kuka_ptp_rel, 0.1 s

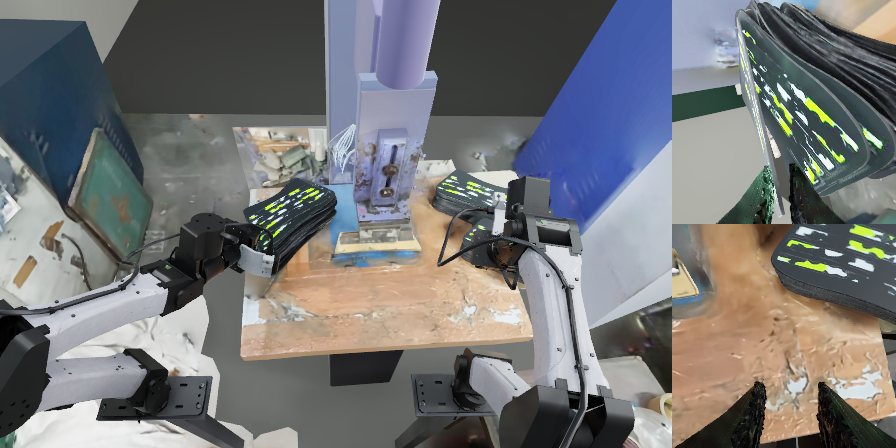R joints -11 58 57 -65 0 0, 219 -351 168, 39 -7 -92, -18 -98 0, 30. L joints -34 68 29 12 -6 88, 308 118 135, 78 -42 -47, -40 24 -88, 11. Camera -176 -43 853, 57 -1 -82, -1 -100 0

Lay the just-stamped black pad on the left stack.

R: GRIP(29.6)
L: PTP_REL {A1 0.09, A2 0.72, A3 1.68, A4 -3.44, A5 0.20, A6 -0.07}
L: GRIP(20.6)
